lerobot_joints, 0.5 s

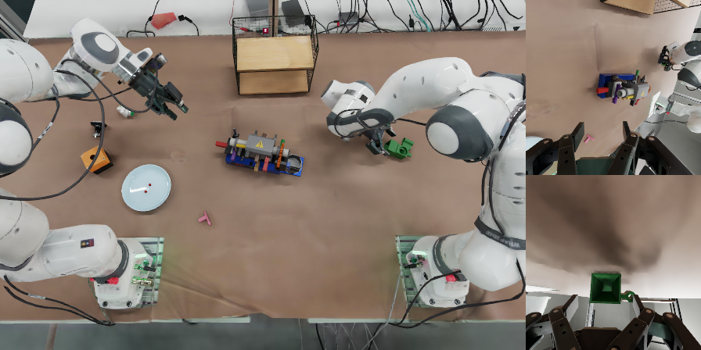R joints 29 42 0 -106 -30 93 -18, 413 -442 44, -35 -78 -52, 92 -40 -2, 83. L joints 10 12 -15 -120 -40 105 23, 457 323 222, -38 -61 -69, 1 -75 66, 60. Camera -57 34 1055, 33 2 -94, -1 -100 -2
{"right_j1.pos": 28.7, "right_j2.pos": 41.8, "right_j3.pos": 0.5, "right_j4.pos": -105.8, "right_j5.pos": -30.0, "right_j6.pos": 93.1, "right_j7.pos": -18.0, "right_grip.pos": 100, "left_j1.pos": 10.2, "left_j2.pos": 12.5, "left_j3.pos": -15.5, "left_j4.pos": -119.8, "left_j5.pos": -39.7, "left_j6.pos": 104.6, "left_j7.pos": 23.0, "left_grip.pos": 72}

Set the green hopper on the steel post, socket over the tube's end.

{"right_j1.pos": 28.2, "right_j2.pos": 40.6, "right_j3.pos": 0.5, "right_j4.pos": -108.1, "right_j5.pos": -30.4, "right_j6.pos": 95.5, "right_j7.pos": -16.9, "right_grip.pos": 100, "left_j1.pos": 10.2, "left_j2.pos": 12.5, "left_j3.pos": -15.5, "left_j4.pos": -119.8, "left_j5.pos": -39.6, "left_j6.pos": 104.6, "left_j7.pos": 23.0, "left_grip.pos": 72}
